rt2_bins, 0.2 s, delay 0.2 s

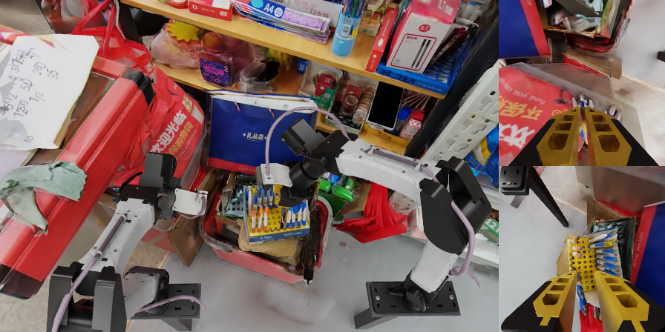R 235 10 100, -9 49 -87, 99 10 -5, 24. L 247 283 73, 44 -2 -90, -89 15 -44, 5. Camera -158 87 959, 49 0 -87, -1 -100 0

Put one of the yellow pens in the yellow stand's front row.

0 128 137 141 167 116 105 191 132 121 137 103 155 187 253
